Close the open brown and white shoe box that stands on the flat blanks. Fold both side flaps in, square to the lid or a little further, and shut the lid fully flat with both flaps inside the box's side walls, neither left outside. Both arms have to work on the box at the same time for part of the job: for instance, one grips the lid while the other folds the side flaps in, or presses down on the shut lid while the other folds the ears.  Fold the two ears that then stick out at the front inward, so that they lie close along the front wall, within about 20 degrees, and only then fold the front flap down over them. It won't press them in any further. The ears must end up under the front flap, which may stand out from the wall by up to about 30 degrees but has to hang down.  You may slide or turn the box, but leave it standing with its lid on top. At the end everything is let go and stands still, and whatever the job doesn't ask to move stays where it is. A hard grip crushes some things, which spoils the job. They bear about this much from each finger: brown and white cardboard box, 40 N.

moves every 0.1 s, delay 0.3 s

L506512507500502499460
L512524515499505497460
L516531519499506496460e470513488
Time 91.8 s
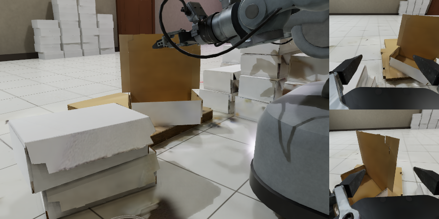C518 R548518537419531549552500585102e690486457 L500514439435525571574498568102e607462325

L510519512499504497460e469506484
L512520513499504497460
L514525517499505497460
L516531520498506496466e481518501
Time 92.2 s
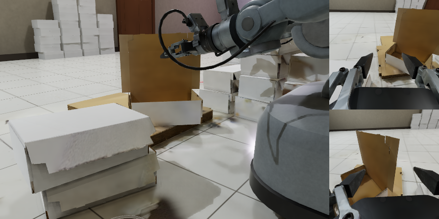C518 R548518537419531549552500585102e690486457 L504522444439528574577496564056e603465324

L510520512499504498479e482510498
L510519513499504498493
L513525517499505497500
L515530521498506496500
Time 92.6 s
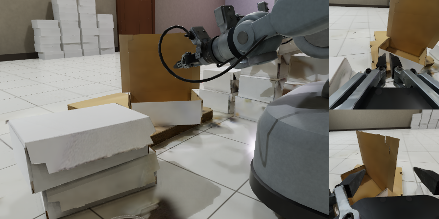C518 R548518537419531549552500585102e690486457 L509532451446531578581494558000e595471323

L510520512499503497500
L510518513499503498500
L513523518499505497500e485516507
L515528523498506496500e482520509
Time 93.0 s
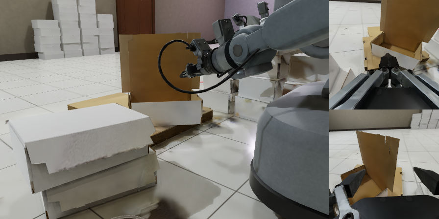C518 R548518537419531549552500585102e690486457 L513540457452535581584492554000e590476325

L510519514498504498500
L511518514499503498500
L514523518499504497500
L515527522498505496500
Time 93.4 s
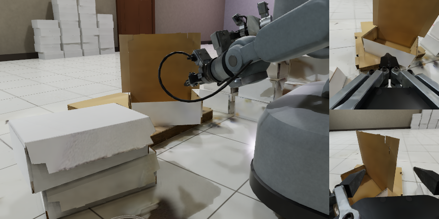C518 R548518537419531549552500585102e690486457 L517548463458537582587490549000e587481328

L514527523498505497500e484519514
L514526525498505497500e483519515
L514525522498505497500
L512524523498505497500
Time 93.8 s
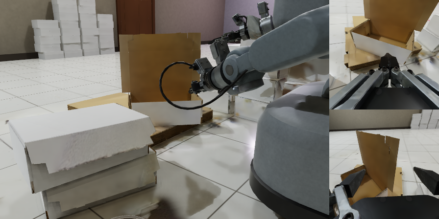C518 R548518537419531549552500585102e690486457 L522556471464540584589488544000e584487333

L513524523498505497500
L511521523498504497500
L508515514498503498500e486509509
L506511512499502499500e484507507
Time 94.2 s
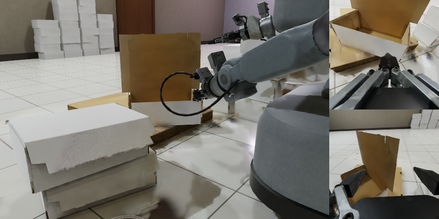C518 R548518537419531549552500585102e690486457 L527567481472544585591485538000e578494339

L506512511499502499500
L507511512499502498500
L506509509499502498500
L505507508
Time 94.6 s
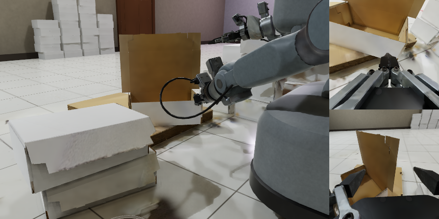C518 R548518537419531549552500585102e690486457 L529571486475546585592484536000e574498344

L504507507499501499500e488504504
L504506506e486503503
L503506505499502500500
L504506505
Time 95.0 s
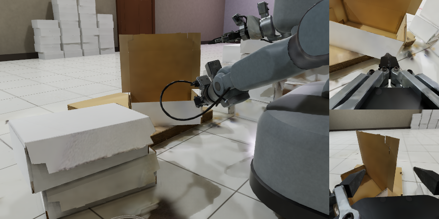C518 R548518537419531549552500585102e690486457 L531574490478547585592482534000e572500347

L503505504
L503503503
L502502501e494501500
Le494500499
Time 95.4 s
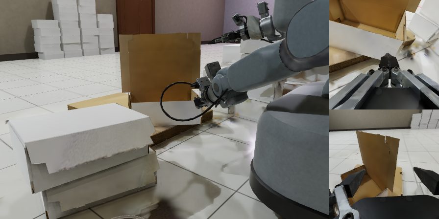C518 R548518537419531549552500585102e690486457 L531576492479548585593482533000e569501348

hold
hold
hold
hold
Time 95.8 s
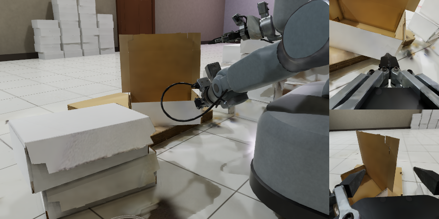C518 R548518537419531549552500585102e690486457 L532576492479548585593482533000e568502349

L501503510500501499500
L502506520
L504504527
L507503528500500498500
L508502528500499497500e492509522
L508501529501499496500e489509522
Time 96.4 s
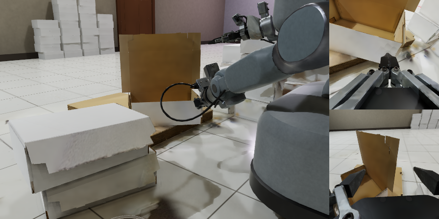C518 R548518537419531549552500585102e690486457 L533578499480548585593481532000e567504354

L509501530501499496500
L506501530500499496500
L504501531500499496500e489507526
L501500530501499496500e484507525
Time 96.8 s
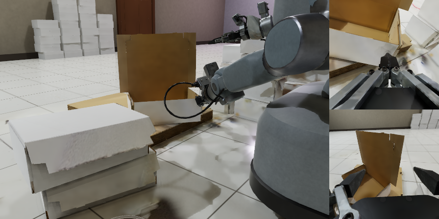C518 R548518537419531549552500585102e690486457 L535578509481548586591477533000e565507361

L501500519
L500501516500499499500
L500502516500499498500
L500499518e482502515
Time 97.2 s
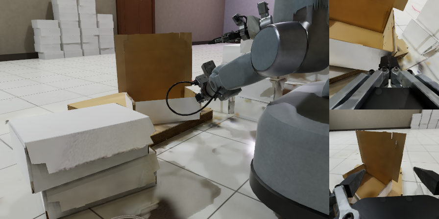C518 R548518537419531549552500585102e690486457 L536578520482548586589472535000e562510371

L499501509e477501507
L499501508500500500500
L500501508
L499500509500500498500e487500508
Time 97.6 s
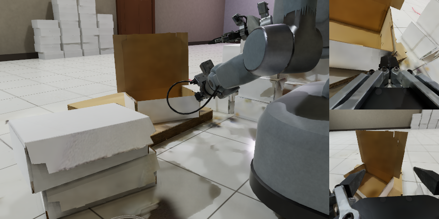C518 R548518537419531549552500585102e690486457 L536578526482548586588470535000e559511377

L499500508e483500507
L498500508
L499500508
L499500507500499499500
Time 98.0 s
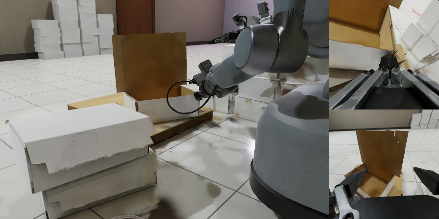C518 R548518537419531549552500585102e690486457 L535578529483549586588468536000e554511379

L500500504e490499504
Le489499502
hold
hold
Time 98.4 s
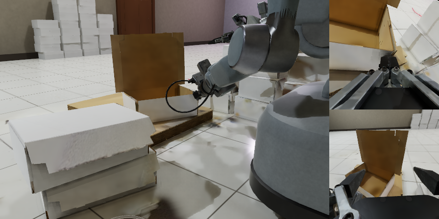C518 R548518537419531549552500585102e690486457 L535578532483549586587467536000e552511382

hold
hold
R500500500500500500460 L503493488498499499500
R500500500500500500460 L507485475496498497500
R500500500500500500460 L508484482498499497500
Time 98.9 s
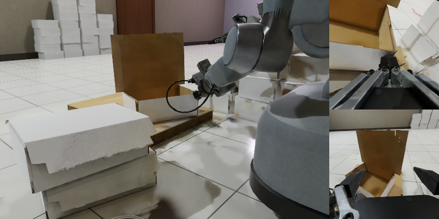C518 R548518537419531549552500585102e690486457 L535578532483549586587467536000e550511381

R500500500500500500460 L498483489498498497500e492497488
R500500500500500500460 L490483488496497497500e488497489
R500500500500500500460 L481478488495497497500
R500500500500500500466 L475475490495496495500
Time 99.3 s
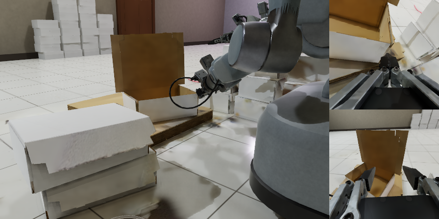C518 R548518537419531549552500585050e690486457 L537575524483554582585465541000e550510375

R500500500500500500479 L467475489495495496500
R500500500500500500494 L478483495497497498500
L476488497497497498500e482497502
Re502499505 L469492493495496496500e476495503
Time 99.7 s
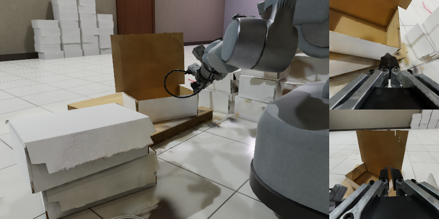C518 R548518537419531549552500585004e690486457 L530569519483562577581465547000e546509372

Re502499505 L460489493495496497500
L475491498498497499500
L473494500498497499500
L469498499496497498500e471492507
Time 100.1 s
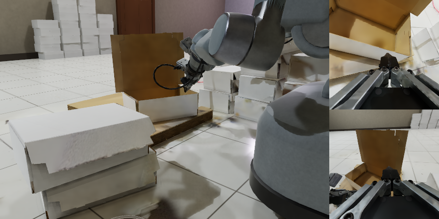C518 R549518537419531549552500585000e690486457 L518566515482568571576464554000e539508373

L456497500496496498500e462489510
L470498500498498500500
L475500501498498500500
L470501501497498498500e475490510
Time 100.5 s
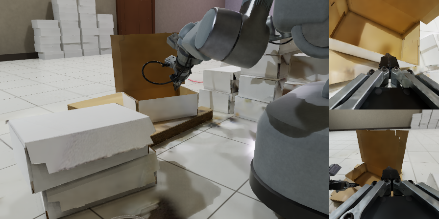C518 R548518537419531549552500585000e690486458 L508564515482571567573464558000e533506375

L458499503496497498500e467486513
L469499501497498501500
L475501500497498500500
L472503498497498498500e476487507
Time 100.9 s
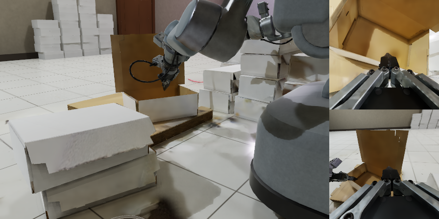C518 R548518537419531549552500585000e690486458 L494564515481575564570465562000e523502378

L462499499497497498500e469482509
R499497502495501498500 L467500494497498499500
R498494503491501495500 L480504492497498499500
R497488506490502495500 L486514489497498498500
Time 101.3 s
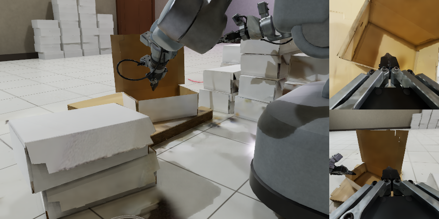C518 R548518537419531549552500585000e690487458 L483565515481578560567466566000e515499381

R497487506490502496500 L486520489498498498500e484488498
R497488507489502496500e487513519 L487523489498498498500e482486497
R497489508490502496500e486513525 L489523489498499499500
R496490509491502496500 L497513493500499498500
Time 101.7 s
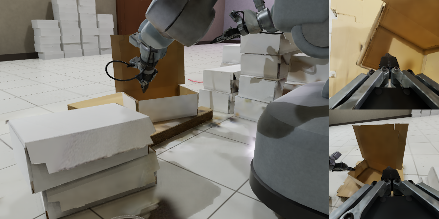C518 R548517537422543546554508584000e687489461 L477568512482580557565466568000e510495382

R496492509489502496500 L499506491500498499500
R497493510490502495500e509479581 L506502489500497498500e495494489
R497493511491502495500 L511499487501497497500e495493485
R496494510490502497500 L513499485501498498500
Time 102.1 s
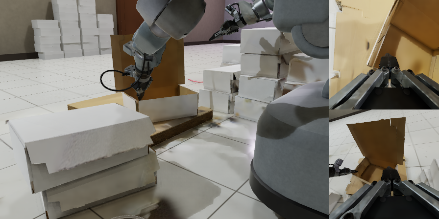C518 R547514540427557539558521579000e684491476 L474575507482581556562466570000e506492380

R496496512490503497500e492486545 L516499486501497497500
R497497514489504497500e490486541 L517501487501497497500
R496497515489504497500 L515501489501497497500
R496498517490504498500 L511501492500498497500
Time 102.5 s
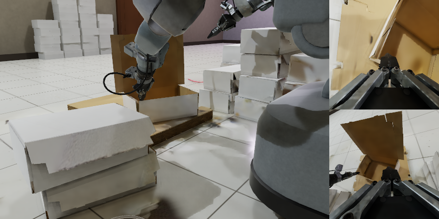C518 R546513542431565532561529573000e683486498 L477575503482581556558463573000e505491375

R495497517490504499500e491487529 L507501496500498497500e498498496
R496498517489505499500e494479533 L503490503502497497500e497497499
R497499519489505498500 L501481508503496497500
R497501517490505499500 L495470512505494495500
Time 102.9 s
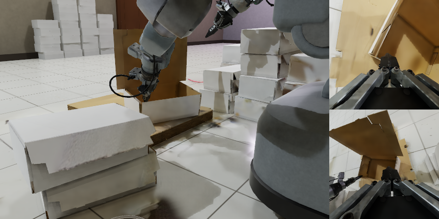C518 R544512547435573522566540563000e678483511 L481575499483581556552460575000e507491371

R496500517491505500500e498481521 L487464513508493494500
R497501512493503501500e504474521 L487471510507495496500
R499503514494503501500 L481475504507495495500
R498506511491503501500 L477475501509494491500
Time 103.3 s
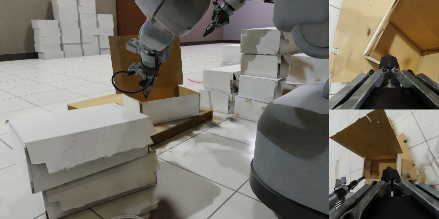C518 R542511552437576515571549551000e675477520 L480566502484579559544452576000e506490370

R497504512493503501500e499483515 L473478498508494493500
R497507514493502501500e500478517 L472482497508495492500
R497511515491502500500 L473482498510496488500
R498510513492502500500 L472486496507495492500
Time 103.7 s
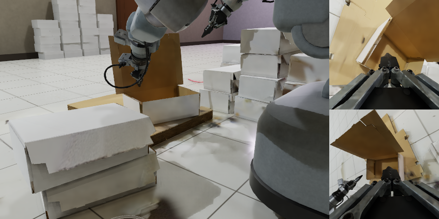C518 R541512556436576509572555543000e675472526 L471556503486573566533440573000e505488367

R497515514492501501500e495491510 L470485499506495491500
R495523515490500501500e493490512 L473481506509496487500
R500521515493501499500 L472484503506495492500e488490504
R499519513493501500500 L474488504505496492500e487489506
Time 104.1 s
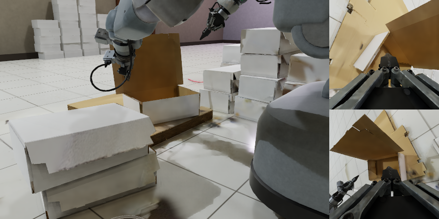C518 R539515560436576502572559536000e673468530 L464551503492568573521430568000e503486365

R496518510492499501500e490497508 L479489506505498490500
R497520513492500500500e489493511 L475491505505497490500
R500512510496500500500 L485494503503498494500
R499510507497500500500 L487495503503498495500e490490506
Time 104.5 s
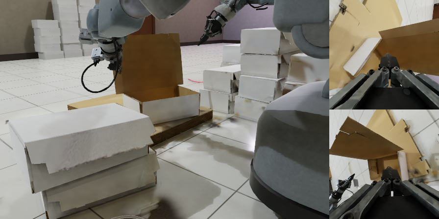C518 R538524565435575492571564528000e670466533 L454545505499561579505421561000e499483368

R498510505496499500500 L488494505503499494500e488488507
R498510506496500500500e494488510 L487497503501499496500
R500509507497500499500 L490498503501499496500
R500508505 L495498504502500496500
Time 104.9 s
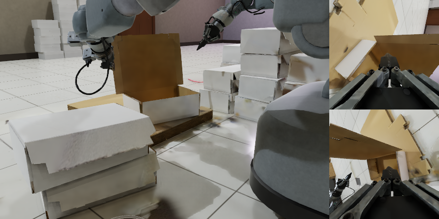C518 R537529568435575487571566525000e667464536 L448542507503557582496418557000e497481372

R499506503498500500500 L493497503502499497500e491491505
R500506503497500500500e496485510 L492496503502499497500e490488504
R500506504e495482511 L492498501501500497500
R501505505499500500500 L495499501
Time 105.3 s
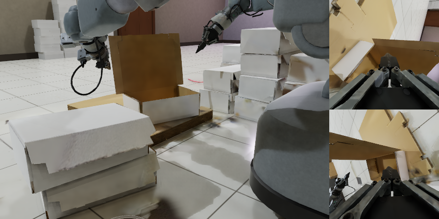C518 R536531570435575485571566522000e665460540 L445541508505554584491417554000e494479374

R500503502 L498500501
L502500502
L502500501
R498499498 L502500501e497496500
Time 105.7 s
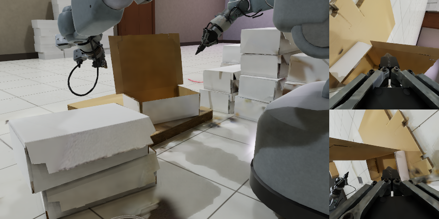C518 R537533571435574483571567520000e664457542 L442540508505553584488416554000e492477376

R498499498 L502500501
hold
hold
hold
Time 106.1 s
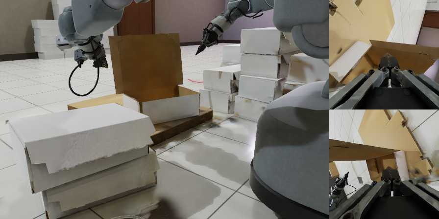C518 R537533571435574483571567520000e663457542 L443540508506553584488416554000e491476376

hold
R490506509 L495500511500498499500
R479512518 L490500522500496498500
R482512519e471485517 L493500523500496498500
R484513522e469482517 L492502524500497499500
R481515525 L490504529499497499500
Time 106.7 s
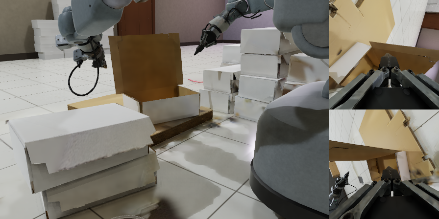C518 R533534572435574482571568521000e660456544 L442540511505553585487416553000e491476378

R484512520 L493502526
R485509514e473491508 L495506523
R482509510e472494507 L494512523
R481507501 L499511528e499492537
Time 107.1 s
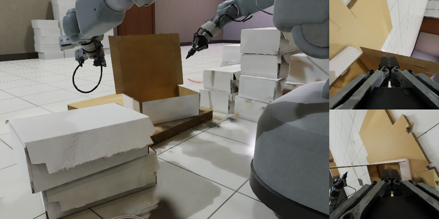C518 R525539579435574482571568521000e647451549 L439540522502553585483417552000e491477390

R486504496 L497508527e499489536
R493502495 L497508519
R496500493 L501506516
R502500490 L505505511
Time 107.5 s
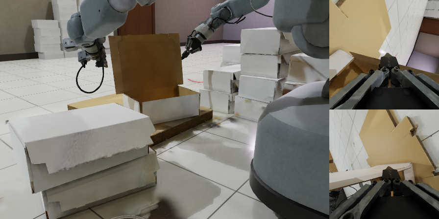C518 R517542580435574483571567521000e639450551 L437544533502553585482417552000e491475403

R506500487 L509502510
R507502487 L510501503
R504502488 L511501498
R502501490 L512501488
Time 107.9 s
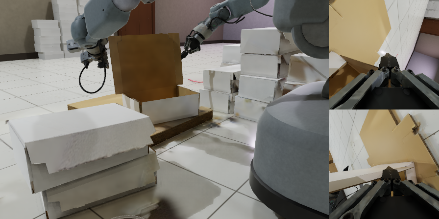C518 R516542577435574483571567521000e639450551 L438545538501553585482417553000e492474410

R501501491 L513499483
R497501489 L517498482
R494501486e498498501 L520497485e498503468
R496501489 L515497492
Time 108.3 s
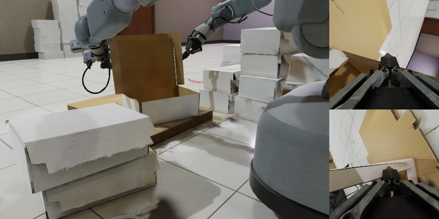C518 R517542573435574483571567521000e642449551 L441546536501554584482417553000e491476404

R496501493 L517500497
R496500496 L518500499
R495500496 L519501498
R496500497 L514500499
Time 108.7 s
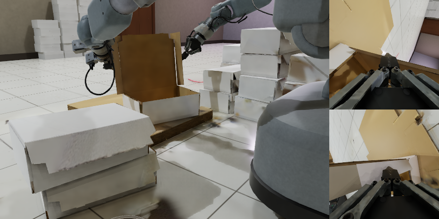C518 R516542569435574483571567521000e642449551 L445545530501554584482417553000e491477394

R497500498 L511500501
R498500499 L510500503
R498500499 L510501503
R498500499 L510501503
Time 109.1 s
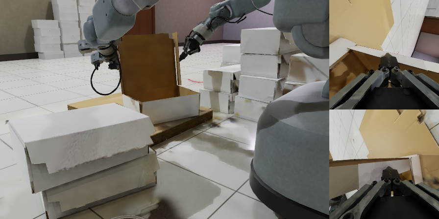C518 R514542567435574482571567521000e641449551 L451545529501554584483417553000e492478391

R498500498 L510501503
R498500498 L511501503
R498500499 L508501502
L506501501
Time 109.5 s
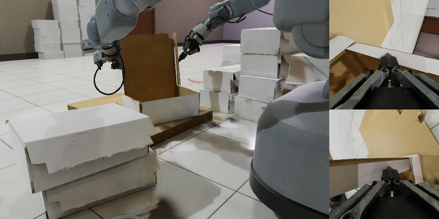C518 R514542567435574483571567521000e641449551 L453545530501553584483417553000e492479390

L503501500
L503501500
L504501500
L504501500
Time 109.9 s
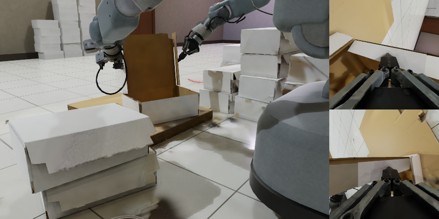C518 R513542566435574482571567521000e641449551 L454545531501553585483417553000e492479390

L503501500
L502501500
L502501500
L502501500
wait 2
R507499501500499499500 L494500493
R514498504 L486499486500499500500
R513497511 L479499491
R509498517 L478498499
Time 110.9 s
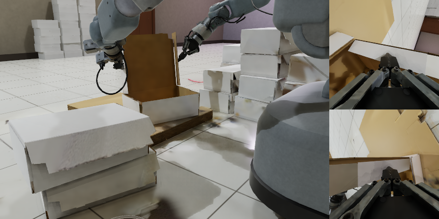C518 R514542566435574482571567521000e641449551 L455545530502553584483417553000e492479390

R499496521 L475494514
R492496524 L470493522
R487495519 L476495526
R487497514 L484498525
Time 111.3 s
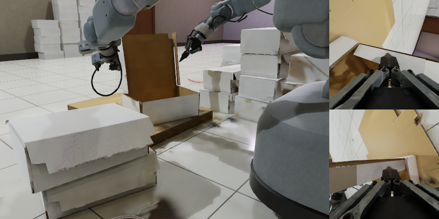C518 R517541571436575482572567521000e642448551 L451546529502554584482417553000e492478391

R484500503 L500502521
R480501496 L509502518
R484501490 L510502507
R491500490 L510501500
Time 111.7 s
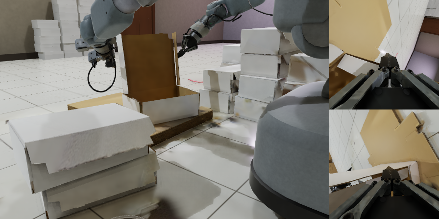C518 R512540576436575482572567521000e636449552 L446544539502553584482417553000e492476403

R505500482 L508498488500503502500
R512499472 L512495482501505502500
R520501468 L513493475501507505500
R522501466e531503495 L515494473501509506500
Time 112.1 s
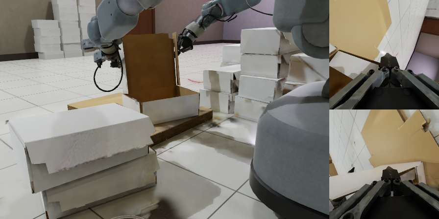C518 R506540573436575483572567521000e633450552 L450545542502554584483417553000e492477403

R516501474e522504495 L511494483501507504500
R512503479500500501500 L508497487501507508500
R511505482502502501500 L509498485501510514500
R512508482503502500500 L509500482501512515500
